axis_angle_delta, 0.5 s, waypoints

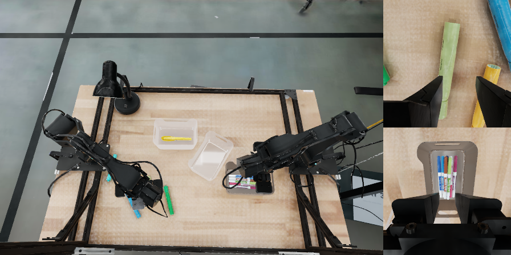R -92 -217 167, 0 0 -100, -100 4 0, 24. L -146 224 46, 1 0 -100, -13 99 0, 29. Camera -321 27 1023, 43 0 -90, 2 -100 1

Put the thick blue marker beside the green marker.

right position: 0.0 0.0 0.0; rotation: 0.92 0.23 0.33 0.1; gripper: 2.4
left position: -4.5 4.5 1.1; rotation: 0.00 0.00 1.00 25.4; gripper: 2.9
